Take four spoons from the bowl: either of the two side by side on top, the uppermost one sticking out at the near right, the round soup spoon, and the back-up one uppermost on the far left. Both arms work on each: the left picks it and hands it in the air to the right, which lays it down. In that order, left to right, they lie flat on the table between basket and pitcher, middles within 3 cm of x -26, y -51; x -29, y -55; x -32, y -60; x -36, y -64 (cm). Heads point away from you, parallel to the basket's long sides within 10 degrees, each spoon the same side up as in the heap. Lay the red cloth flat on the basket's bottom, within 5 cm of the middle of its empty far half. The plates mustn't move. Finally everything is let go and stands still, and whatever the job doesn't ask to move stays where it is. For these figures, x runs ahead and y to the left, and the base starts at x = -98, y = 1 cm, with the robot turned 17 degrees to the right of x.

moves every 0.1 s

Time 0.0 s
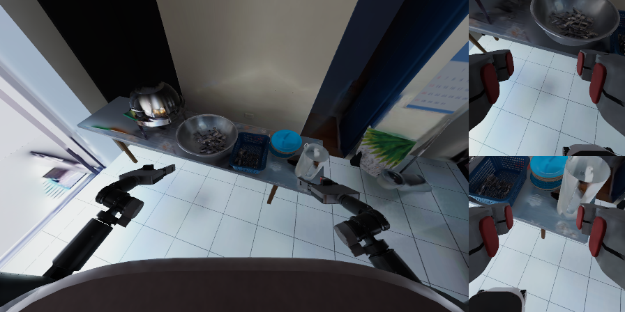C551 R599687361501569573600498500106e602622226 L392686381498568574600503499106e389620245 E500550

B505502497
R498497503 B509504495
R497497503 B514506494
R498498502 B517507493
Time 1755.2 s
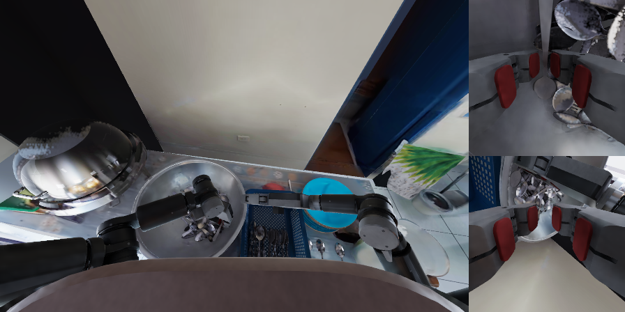C551 R510663316428561531432429481031e601628233 L482719309511599499409510541024e428606269 E500550

L500501500
hold
hold
hold
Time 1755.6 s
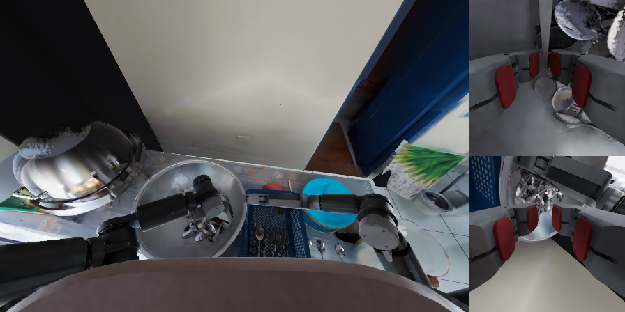C551 R510663316428561531432429481028e601628233 L482720309511599499409510541024e428606269 E500550

R499501500500500500506 L500499500
L500498500
hold
R500500500500500500505
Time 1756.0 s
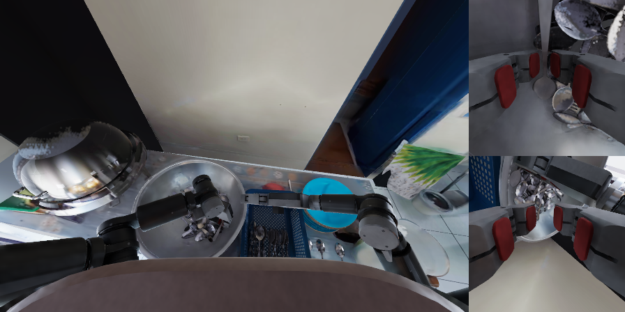C551 R510663316427561531432429481034e601628233 L482719309510599499409510541024e428606269 E500550

hold
hold
hold
hold
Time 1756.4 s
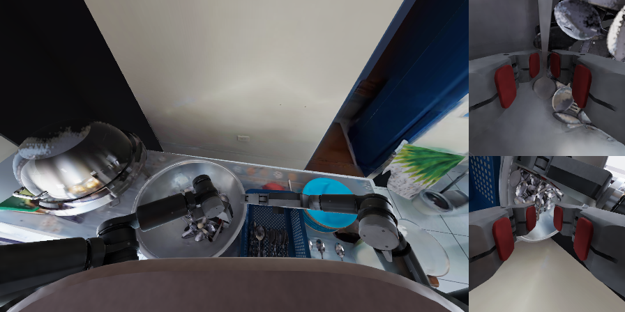C551 R510663316427561531432429481034e601628233 L482719309510599499409510541024e428606269 E500550

hold
hold
hold
hold
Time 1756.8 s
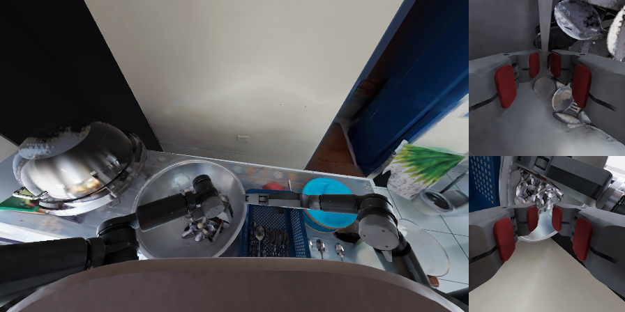C551 R510663316427561531432429481029e601628233 L482719309510599499409510541024e428606269 E500550

hold
hold
hold
hold
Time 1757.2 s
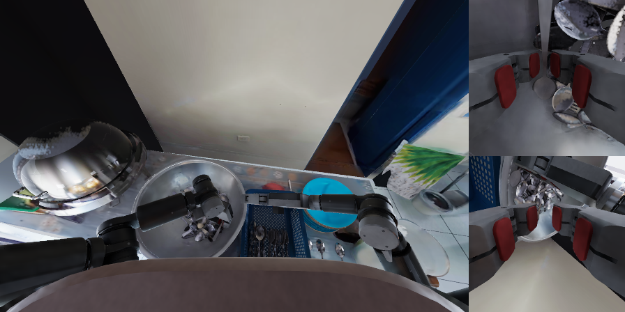C551 R510663316427561531432429481032e601628233 L482719309510599499409510541024e428606269 E500550

R500500500500500500506
hold
hold
R500500500500500500506
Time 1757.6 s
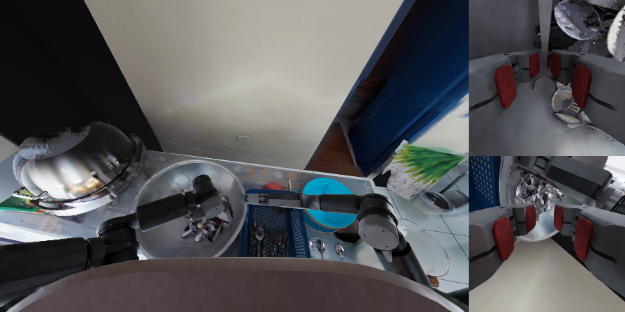C551 R510663316427561531432429481035e601628233 L482719309510599499409510541024e428606269 E500550

hold
hold
R500500500500500500505
hold
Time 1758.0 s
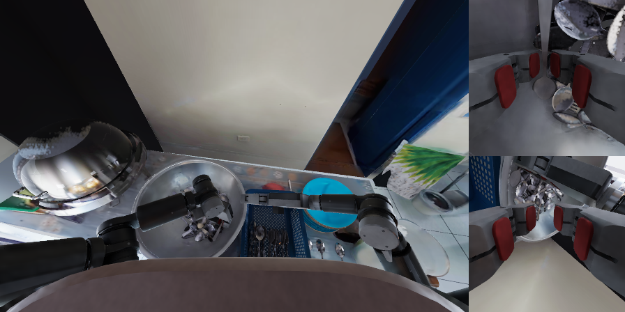C551 R510663316427561531432429481032e601628233 L482719309510599499409510541024e428606269 E500550

hold
hold
hold
hold
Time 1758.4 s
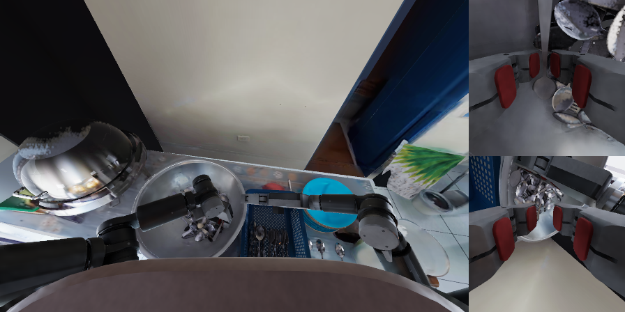C551 R510663316427561531432429481032e601628233 L482719309510599499409510541024e428606269 E500550

hold
R500500500500500500506
hold
hold
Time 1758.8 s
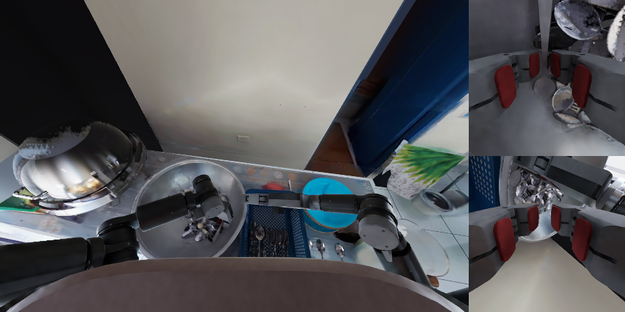C551 R510663316427561531432429481026e601628233 L482719309510599499409510541024e428606269 E500550

R500500500500500500506
hold
hold
R500500500500500500506
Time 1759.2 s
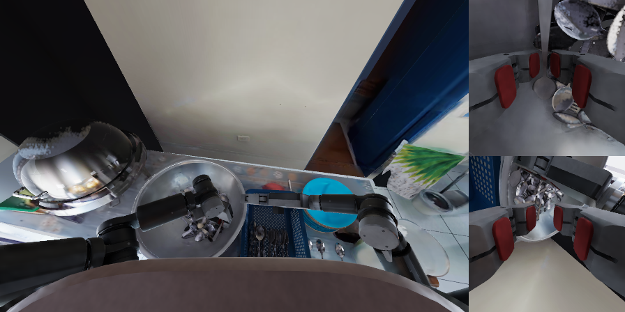C551 R510663316427561531432429481034e601628233 L482719309510599499409510541024e428606269 E500550

hold
hold
R500500500500500500506
hold
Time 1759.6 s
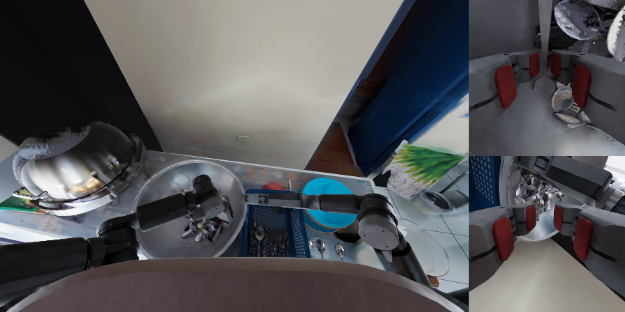C551 R510663316427561531432429481031e601628233 L482719309510599499409510541024e428606269 E500550

hold
hold
hold
hold
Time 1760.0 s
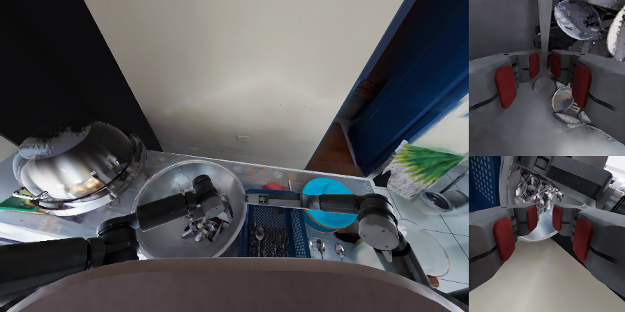C551 R510663316427561531432429481030e601628233 L482719309510599499409510541024e428606269 E500550

hold
R501500500500500500505
hold
hold
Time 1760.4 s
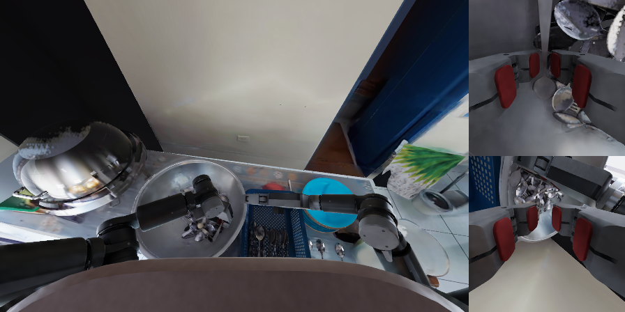C551 R510663316427561531432429481031e601628233 L482719309510599499409510541024e428606269 E500550

R500501500500500500505
hold
hold
R500500500500500500506
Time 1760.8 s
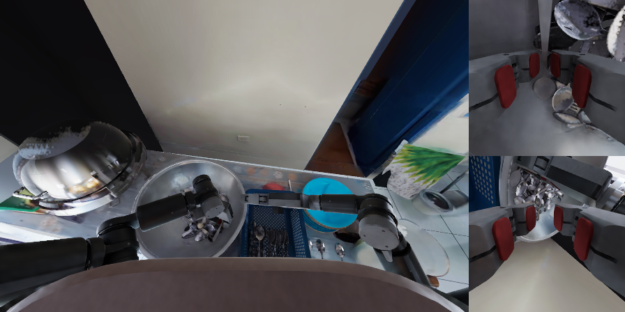C551 R510663316427561531432429481035e601628233 L482719309510599499409510541024e428606269 E500550

hold
hold
R500500500500500500507
hold
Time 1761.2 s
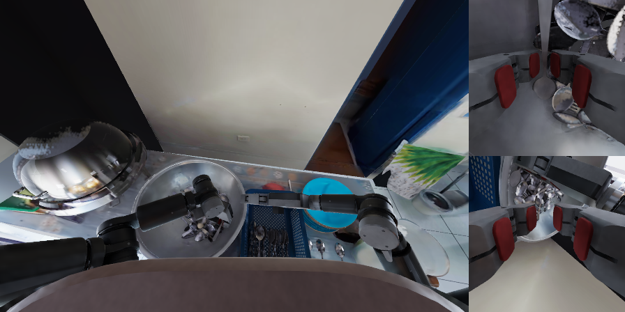C551 R510663316427561531432429481030e601628233 L482719309510599499409510541024e428606269 E500550

hold
R500500500500500500507
hold
hold
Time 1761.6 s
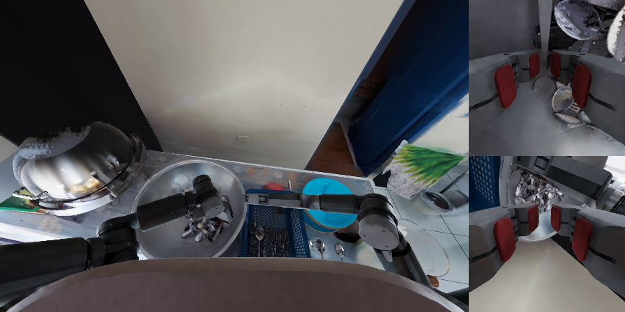C551 R510663316427561531432429481030e601628233 L482719309510599499409510541024e428606269 E500550

R500500500500500500507
hold
hold
R500500500500500500505
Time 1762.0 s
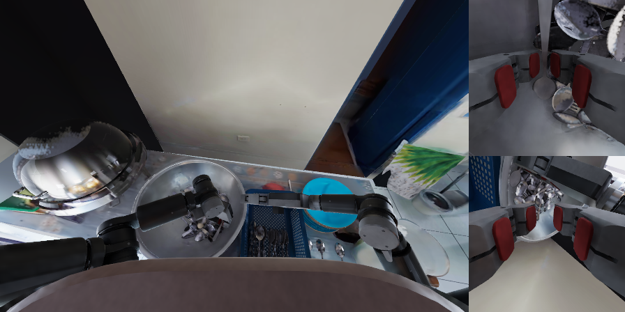C551 R510663316427561531432429481034e601628233 L482719309510599499409510541024e428606269 E500550

hold
L500500500500500500495
L500501500500500500495
hold
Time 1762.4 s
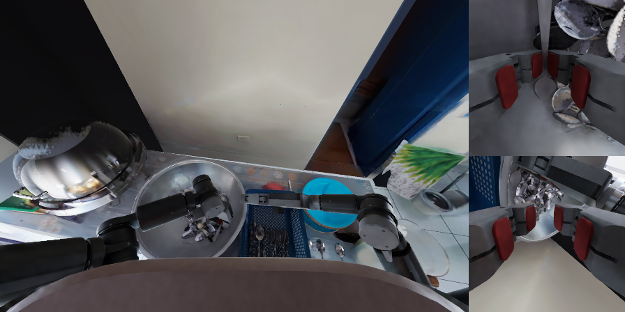C551 R510663316427561531432429481035e601628233 L482719309510599499409510541018e428606269 E500550

L501501500
L500502500500500500496
R500500500500500500506
L500501499
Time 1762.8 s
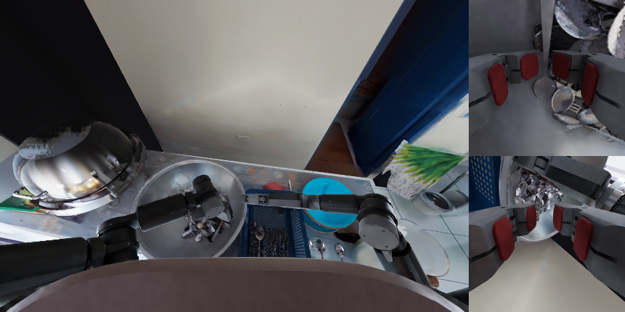C551 R510663316427561531432429481030e601628233 L481720309510599499409510541011e428606269 E500550

L501502499
R500500500500500500506
hold
hold
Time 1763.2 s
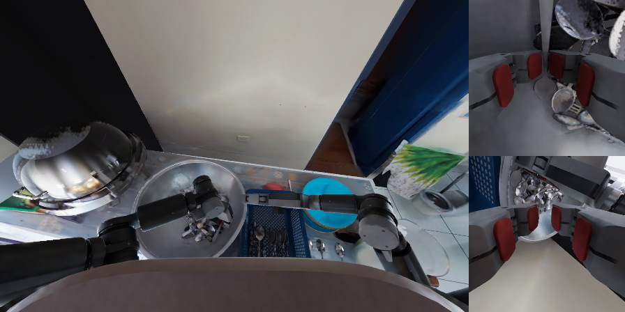C551 R510663316427561531432429481031e601628233 L482720309510599499409510541012e428605269 E500550

R500500500500500500505 L500501500
hold
hold
hold
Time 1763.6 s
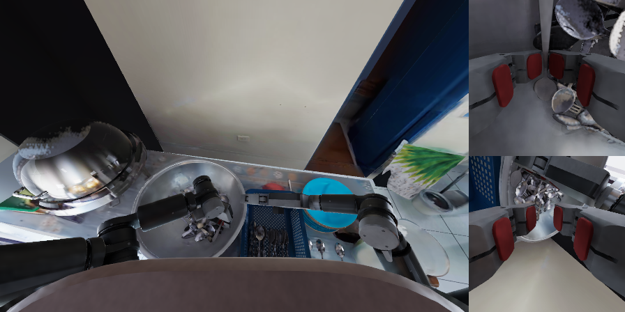C551 R510663316427561531432429481034e601628233 L482720309510599499409510541012e428605269 E500550

hold
hold
hold
hold
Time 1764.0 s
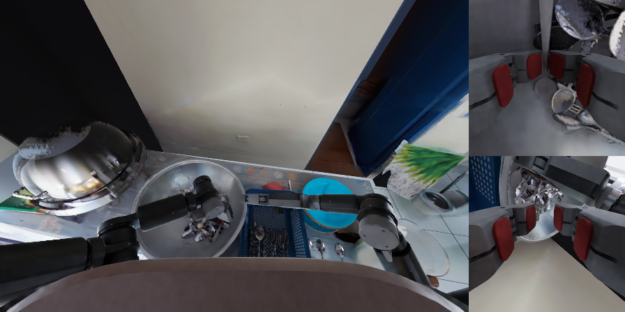C551 R510663316427561531432429481032e601628233 L482720309510599499409510541012e428605269 E500550

hold
hold
R500500500500500500506
hold
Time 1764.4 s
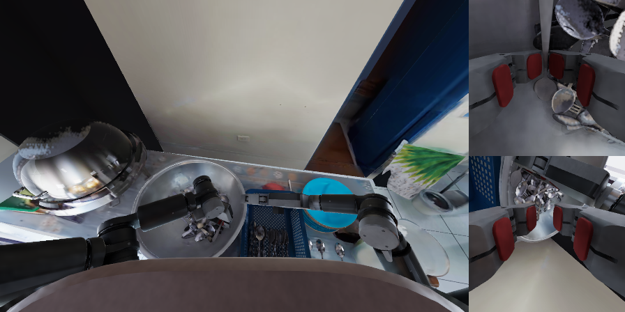C551 R510663316427561531432429481029e601628233 L482720309510599499409510541012e428605269 E500550

hold
R500501500500500500507
hold
hold
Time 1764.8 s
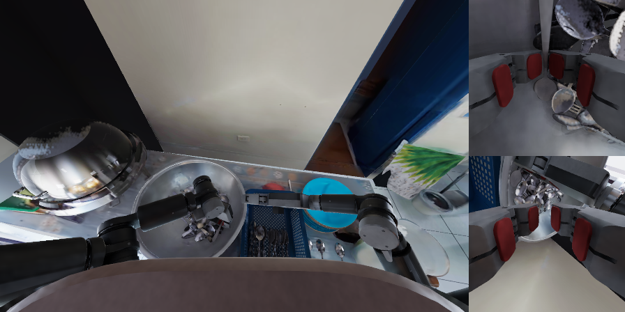C551 R510663316427561531432429481030e601628233 L482720309510599499409510541012e428605269 E500550

R500500500500500500507
hold
hold
R500500500500500500506
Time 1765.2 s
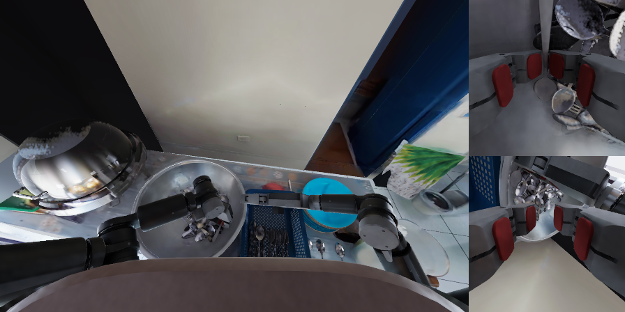C551 R510663316427561531432429481034e601628233 L482720309510599499409510541012e428605269 E500550

hold
hold
R500500500500500500506
hold
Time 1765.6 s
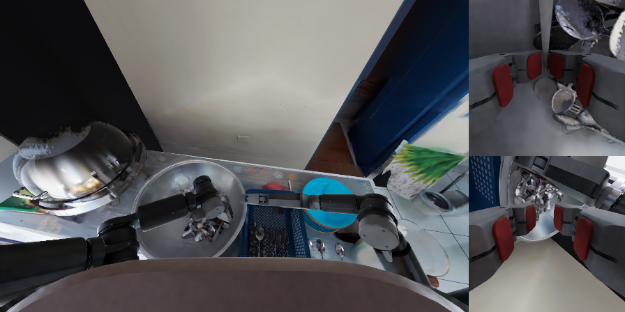C551 R510663316427561531432429481031e601628233 L482720309510599499409510541012e428605269 E500550

hold
hold
hold
hold
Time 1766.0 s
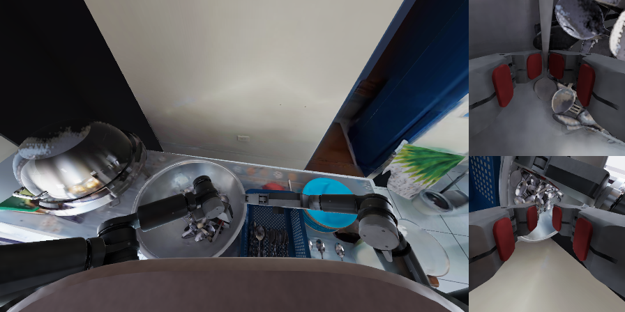C551 R510663316427561531432429481030e601628233 L482720309510599499409510541012e428605269 E500550

hold
R500500500500500500505
hold
hold
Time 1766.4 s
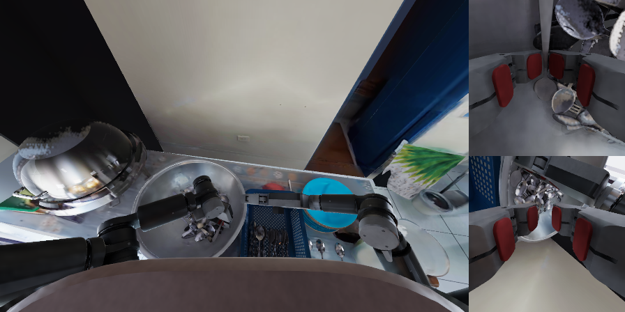C551 R510663316427561531432429481031e601628233 L482720309510599499409510541012e428605269 E500550

R500500500500500500506
hold
hold
R500501500500500500506
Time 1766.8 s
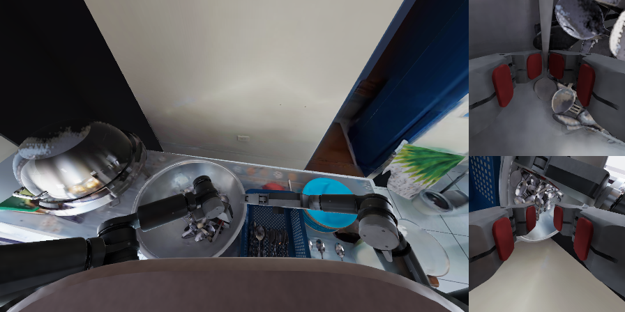C551 R510663316427561531432429481034e601628233 L482720309510599499409510541012e428605269 E500550

hold
hold
R500500500500500500506
hold
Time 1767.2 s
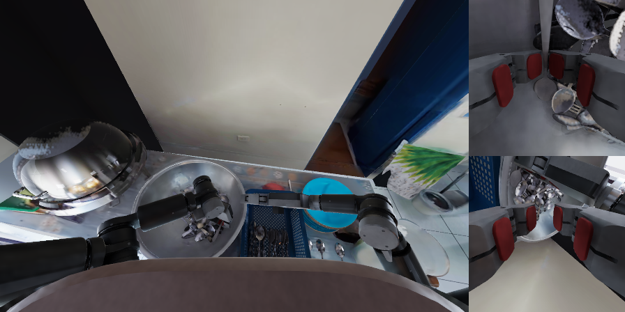C551 R510663316427561531432429481030e601628233 L482720309510599499409510541012e428605269 E500550

hold
R500500500500500500506
hold
hold
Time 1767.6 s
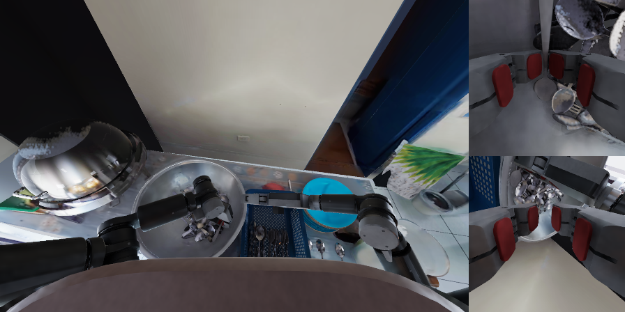C551 R510663316427561531432429481030e601628233 L482720309510599499409510541012e428605269 E500550

hold
hold
L500500500
L500499500
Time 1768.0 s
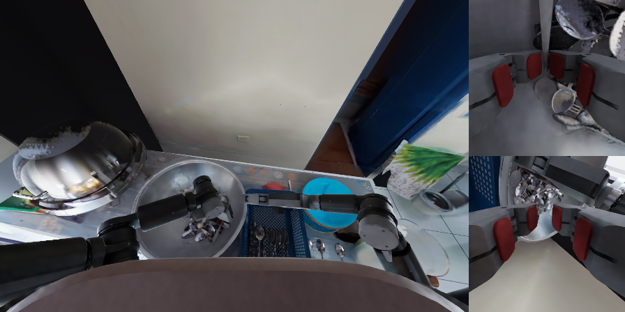C551 R510663316427561531432429481029e601628233 L482720309510599499409510541012e428605269 E500550

R500500500500500500506
hold
hold
R500500500500500500507 L500499500
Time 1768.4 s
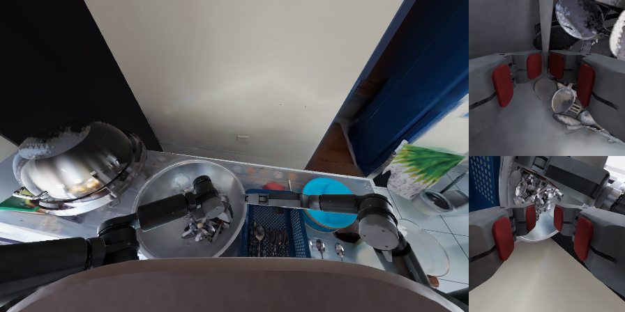C551 R510663316427561531432429481035e601628233 L482720309510599499409510541012e428605269 E500550

hold
hold
R500501500500500500506
hold
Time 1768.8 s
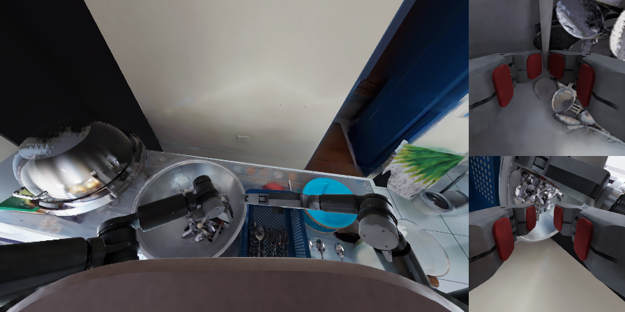C551 R510663316427561531432429481034e601628233 L482720309510599499409510541012e428605269 E500550

hold
R500500500500500500505
hold
hold
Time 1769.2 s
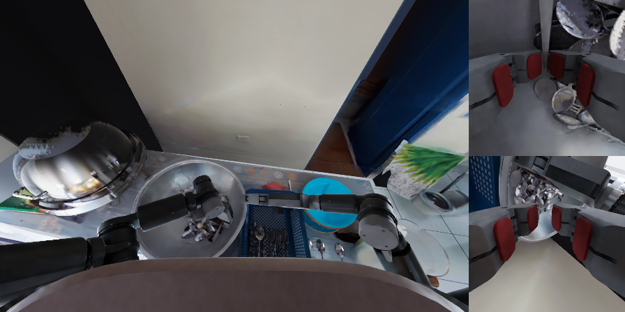C551 R510663316427561531432429481030e601628233 L482720309510599499409510541012e428605269 E500550

hold
hold
hold
hold
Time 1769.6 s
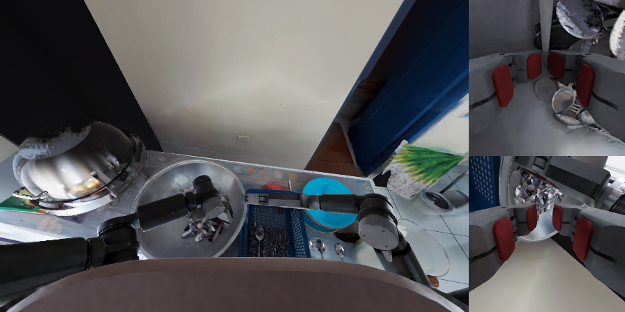C551 R510663316427561531432429481031e601628233 L482720309510599499409510541012e428605269 E500550

hold
hold
hold
R500500500500500500506
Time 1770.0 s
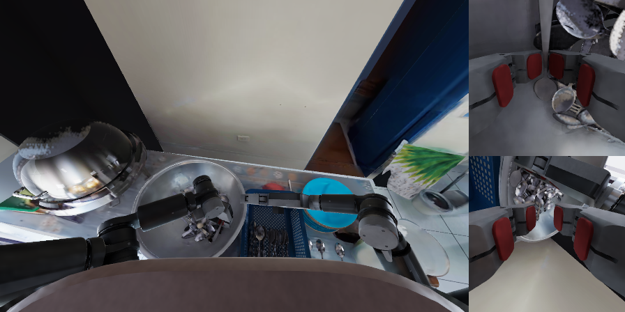C551 R510663316427561531432429481035e601628233 L482720309510599499409510541012e428605269 E500550

hold
hold
hold
hold
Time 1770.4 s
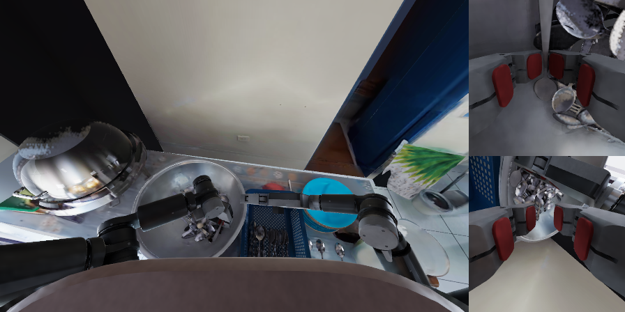C551 R510663316427561531432429481032e601628233 L482720309510599499409510541012e428605269 E500550

hold
hold
hold
hold
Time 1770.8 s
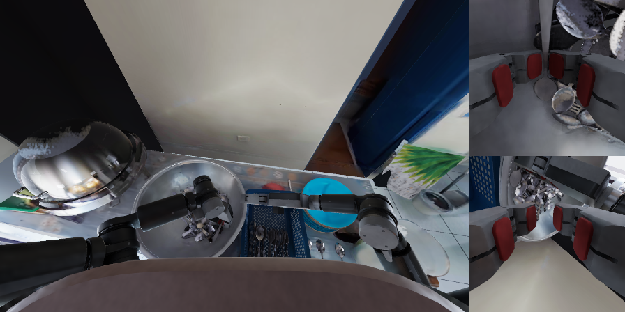C551 R510663316427561531432429481030e601628233 L482720309510599499409510541012e428605269 E500550

hold
R500500500500500500506
hold
hold
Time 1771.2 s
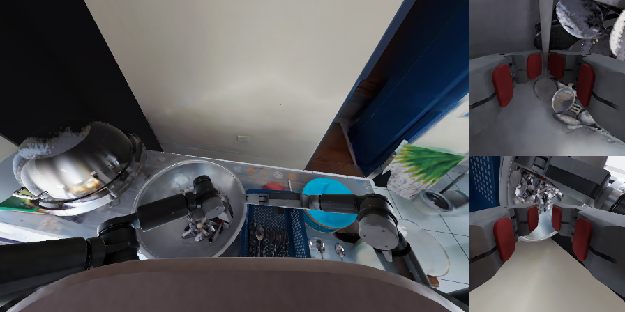C551 R510663316427561531432429481031e601628233 L482720309510599499409510541012e428605269 E500550

R501500500500500500506
hold
hold
R500500500500500500506
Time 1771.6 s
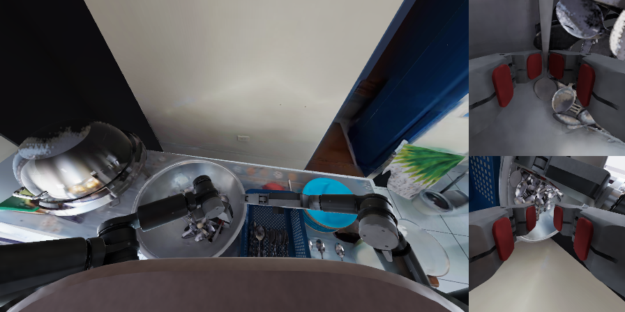C551 R510663316427561531432429481034e601628233 L482720309510599499409510541012e428605269 E500550

hold
hold
R500500500500500500505
hold
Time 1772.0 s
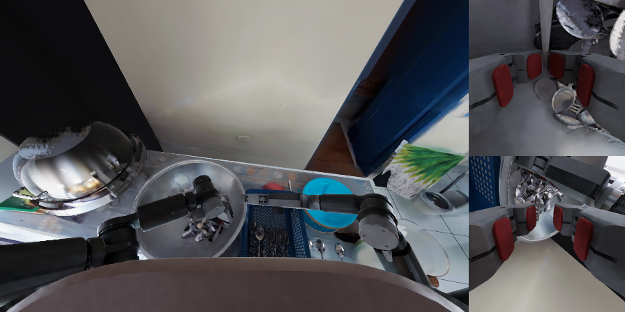C551 R510663316427561531432429481030e601628233 L482720309510599499409510541012e428605269 E500550

hold
R500500500500500500506
hold
hold
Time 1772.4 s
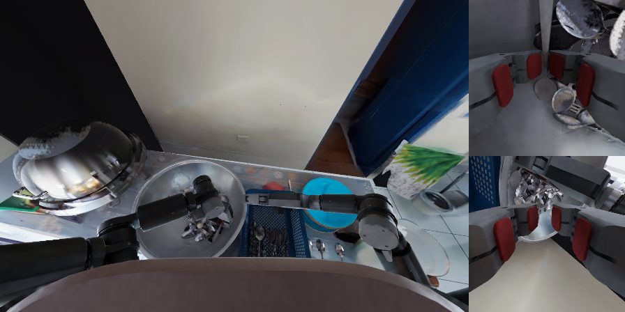C551 R510663316427561531432429481031e601628233 L482720309510599499409510541012e428605269 E500550

R500500500500500500505
hold
hold
hold
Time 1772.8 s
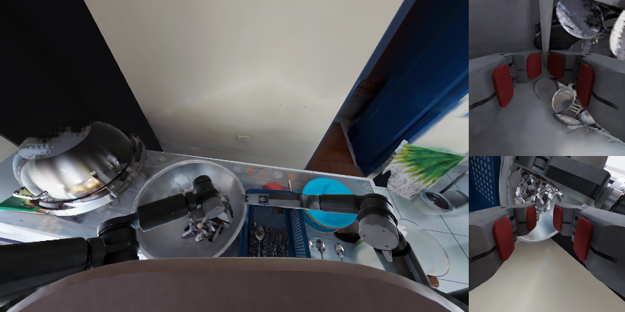C551 R510663316427561531432429481034e601628233 L482720309510599499409510541012e428605269 E500550

hold
hold
hold
hold
